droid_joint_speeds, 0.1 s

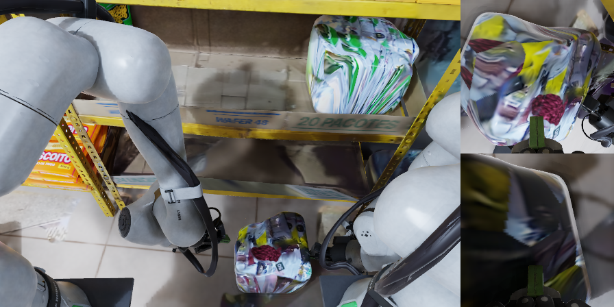R joints -40 96 8 -102 99 148 -123, 261 -297 117, 28 60 -75, -23 -72 -66, 1. L joints -23 71 -10 -122 -145 133 98, 264 -19 260, 16 -68 -72, 42 -61 67, 0. Camera -113 -15 1230, 58 -2 -82, -2 -100 1

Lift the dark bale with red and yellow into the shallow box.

[0.06, -0.02, -0.03, -0.02, 0.14, -0.05, -0.07, 1.00, -0.07, 0.24, 0.07, 0.25, 0.04, 0.00, -0.04, 1.00]
